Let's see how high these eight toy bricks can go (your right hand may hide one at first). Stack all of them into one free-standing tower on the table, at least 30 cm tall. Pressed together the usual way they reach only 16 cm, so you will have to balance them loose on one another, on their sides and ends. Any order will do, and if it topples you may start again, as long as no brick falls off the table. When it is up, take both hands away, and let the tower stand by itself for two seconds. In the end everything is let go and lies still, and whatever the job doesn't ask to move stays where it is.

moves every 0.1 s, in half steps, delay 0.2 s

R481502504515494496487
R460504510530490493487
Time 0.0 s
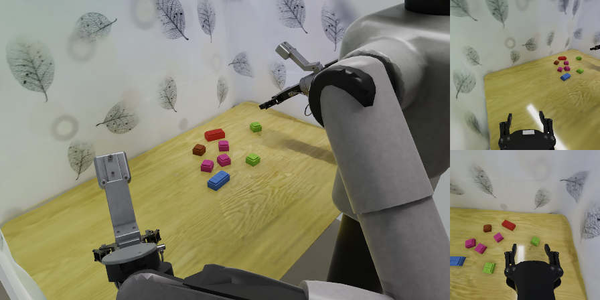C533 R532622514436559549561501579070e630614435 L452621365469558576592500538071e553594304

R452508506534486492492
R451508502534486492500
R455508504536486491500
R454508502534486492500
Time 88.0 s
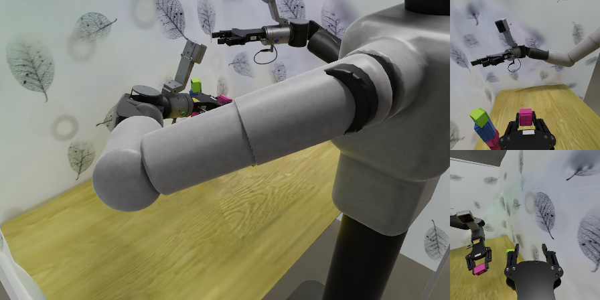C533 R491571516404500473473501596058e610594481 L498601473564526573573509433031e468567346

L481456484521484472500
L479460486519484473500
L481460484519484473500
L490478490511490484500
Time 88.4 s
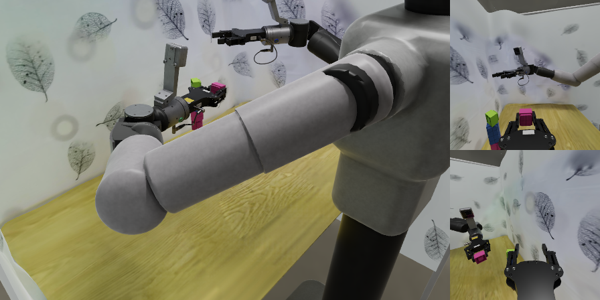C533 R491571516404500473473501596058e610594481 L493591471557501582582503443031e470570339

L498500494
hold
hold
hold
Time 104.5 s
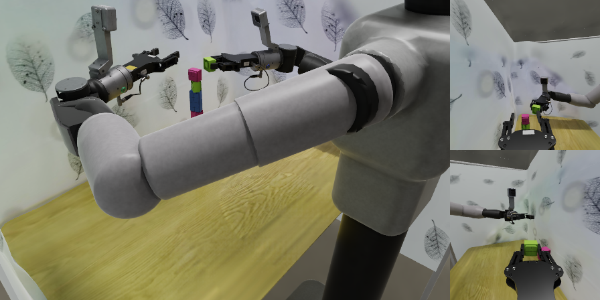C533 R484580486413491451451501587031e607599475 L462567468553492585585500447057e468564342

R467502523
R470498517
R479502508
R488506504
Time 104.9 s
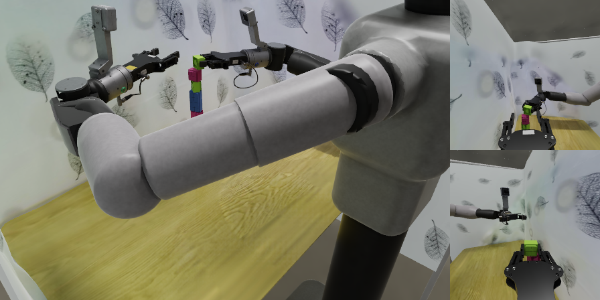C533 R478580491413491451451501587031e601596478 L462567468553492585585500447057e468564342

R494510499
R498510497e503492510
R499508496e507490512
R501508502
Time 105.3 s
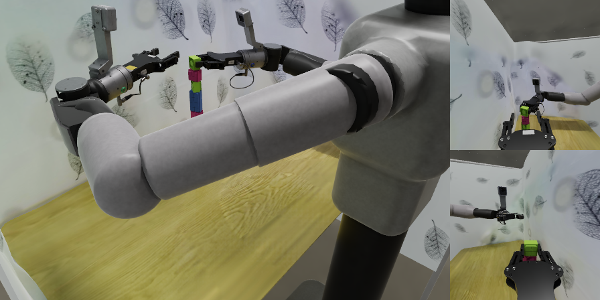C533 R475581491413490451451501587031e599594479 L462567468553492585585500447057e468564342

R501506502503500498507
R500506500
R499504498502498499514
R499504498
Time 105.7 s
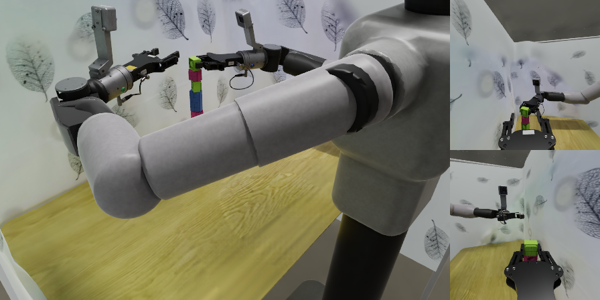C533 R475581491414490451450500587031e599593480 L462567468553492585585500447057e468564342

R503498500502500499511
R507494502
R517486510
R526478515e526486518
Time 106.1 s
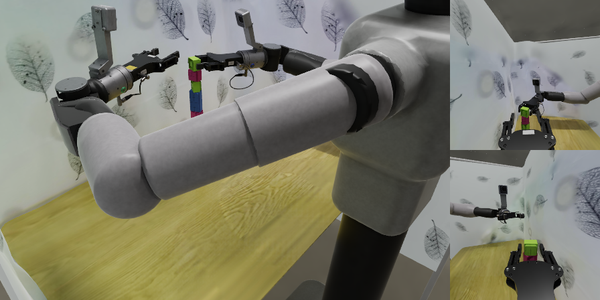C533 R476581491414491450450500587045e600593481 L462567468553492585585500447057e468564342

R541462524500500500512e537482525
R550456530502500499512
R562442519501500502508
R570440502
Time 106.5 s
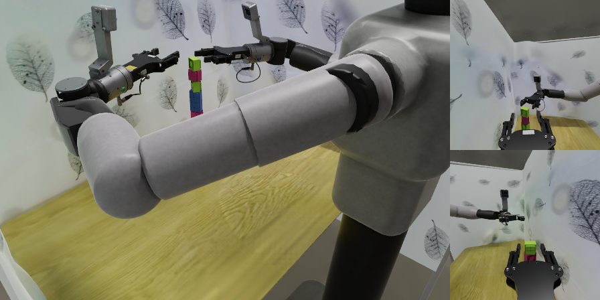C533 R483574495414492450450501587056e607591484 L462567468553492585585500447057e468564342

R574446494
R574446494
R544470499e544486509
R514492502e518488507
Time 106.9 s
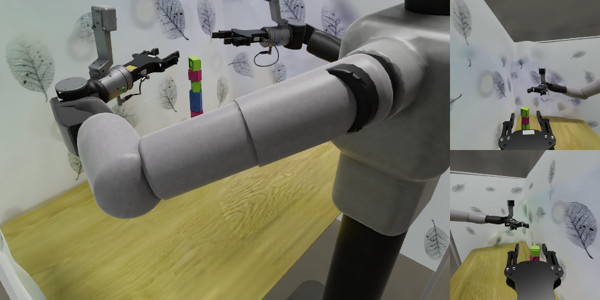C533 R497562495414491450450500587058e617589485 L462567468553492585585500447057e468564342

R502504499
hold
hold
hold
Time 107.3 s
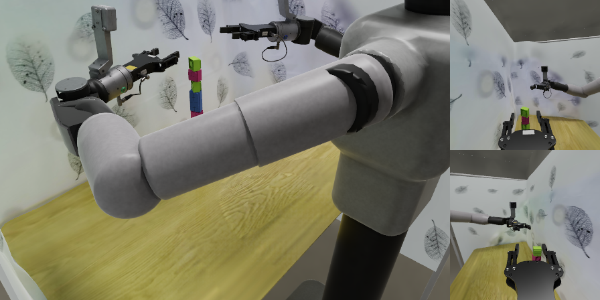C533 R499561495414491451450500587058e622588486 L462567468553492585585500447057e468564342

hold
hold
hold
hold
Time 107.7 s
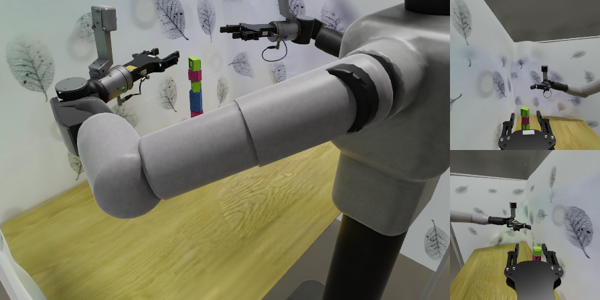C533 R499561495414491451450500587058e622588486 L462567468553492585585500447057e468564342

hold
hold
hold
hold
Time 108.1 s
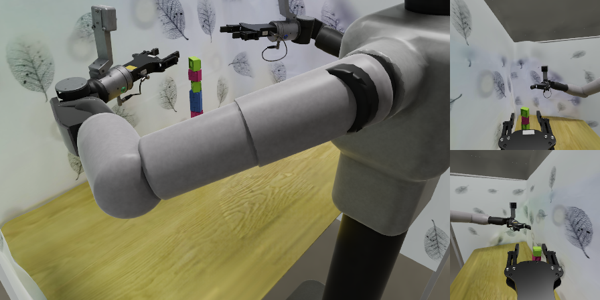C533 R499561495414491451450500587058e622588486 L462567468553492585585500447057e468564342

hold
hold
hold
hold
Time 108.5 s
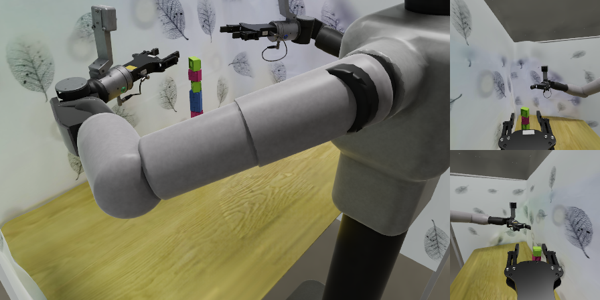C533 R499561495414491451450500587058e622588486 L462567468553492585585500447057e468564342

hold
hold
hold
hold
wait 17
done
